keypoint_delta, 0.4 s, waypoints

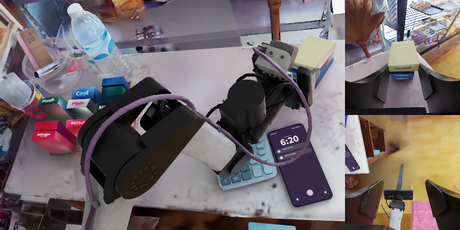R 394 386 219, 6 89 46, 99 2 -16, 87. L 83 629 425, 62 3 78, 78 -8 -62, 57. Camera 699, -24 84 48, 96 27 0

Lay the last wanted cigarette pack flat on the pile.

R500500500 L500494500510496491489499508
